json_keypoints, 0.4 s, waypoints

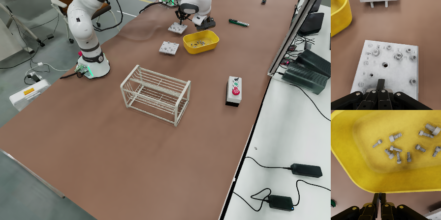R 455 120 99, -6 50 -86, -82 -52 -25, 9. L 241 173 50, 7 -53 -85, -99 -14 0, 0. Camera 861 -1133 869, -30 51 -81, 87 50 -1
{"right": {"points": [462.3, 59.0, 202.8, 467.0, 127.0, 103.0, 443.4, 112.1, 95.9]}, "left": {"points": [232.8, 236.7, 151.1, 231.5, 172.0, 49.6, 251.3, 174.8, 49.6]}}

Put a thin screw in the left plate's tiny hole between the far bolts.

{"right": {"points": [478.0, 53.1, 158.2, 495.3, 112.0, 54.6, 475.3, 111.2, 52.8]}, "left": {"points": [232.9, 236.2, 151.5, 231.5, 172.0, 49.6, 251.3, 174.8, 49.5]}}
